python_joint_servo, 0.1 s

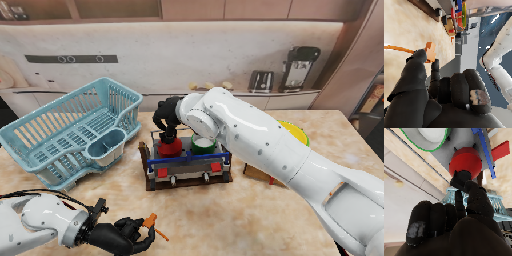R joints -35 -72 29 -80 -50 -2 37, 536 82 216, -15 30 -94, -89 -46 0, 24, tips -3 -136 183, -6 -163 184, -10 -140 106, 3 -137 95, 18 -130 87. L joints 46 -23 1 -98 134 30 55, 293 118 109, 53 -45 -72, -47 -86 19, 23, tips -4 137 181, -2 171 177, -15 141 92, 4 140 85, 17 139 82. Camera 92 -13 692, 70 2 -71, 2 -100 -1
right.servo_j([-0.615, -1.264, 0.509, -1.404, -0.867, -0.035, 0.649])
right.gripper.move(0.024)
right.move_thumb(-0.003, -0.136, 0.183)
right.move_index(-0.006, -0.163, 0.184)
right.move_middle(-0.010, -0.140, 0.106)
right.move_ring(0.003, -0.137, 0.095)
right.move_little(0.018, -0.130, 0.087)
left.servo_j([0.797, -0.405, 0.017, -1.702, 2.335, 0.517, 0.953])
left.gripper.move(0.023)
left.move_thumb(-0.004, 0.137, 0.181)
left.move_index(-0.002, 0.171, 0.177)
left.move_middle(-0.015, 0.141, 0.092)
left.move_ring(0.004, 0.140, 0.085)
left.move_little(0.017, 0.139, 0.082)

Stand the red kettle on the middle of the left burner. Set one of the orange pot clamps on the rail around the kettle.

right.servo_j([-0.570, -1.247, 0.543, -1.449, -0.822, -0.042, 0.728])
right.gripper.move(0.029)
right.move_index(-0.005, -0.163, 0.183)
left.gripper.move(0.000)
